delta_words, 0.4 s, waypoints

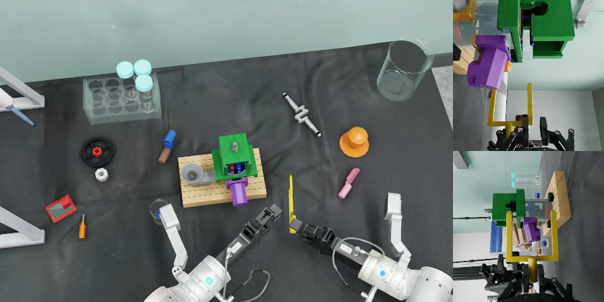R 132 1001 334, -85 6 51, 7 100 -1, 11. L 83 964 345, 70 2 71, 1 -100 1, 15. Camera 1083, 0 90 44, 100 0 0

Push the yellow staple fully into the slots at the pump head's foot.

R left 35 up 11 near 16 tipaway 5 cw 4 tipright 24 close 11 L left 74 up 16 tipaway 5 ccw 3 tipleft 22 close 1
